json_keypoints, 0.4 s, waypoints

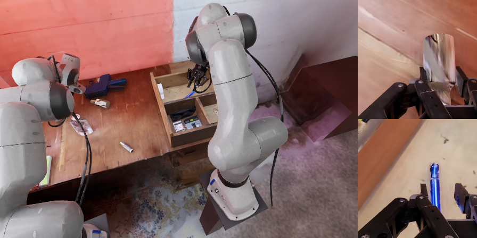R 556 -393 67, -25 55 -79, 91 41 0, 39. L 673 343 23, -25 52 -82, 90 44 0, 37. Camera -199 0 857, 57 -23 -79, -38 -92 0
{"right": {"points": [586.5, -459.6, 162.5, 529.2, -405.6, 67.3, 583.0, -381.2, 67.0]}, "left": {"points": [703.5, 280.7, 121.2, 698.9, 355.4, 23.0, 647.5, 330.1, 23.0]}}

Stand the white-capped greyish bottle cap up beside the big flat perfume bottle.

{"right": {"points": [587.2, -459.2, 162.6, 529.8, -405.2, 67.4, 583.9, -380.8, 67.1]}, "left": {"points": [685.2, 243.7, 166.4, 674.3, 308.6, 65.5, 659.8, 295.3, 60.5]}}
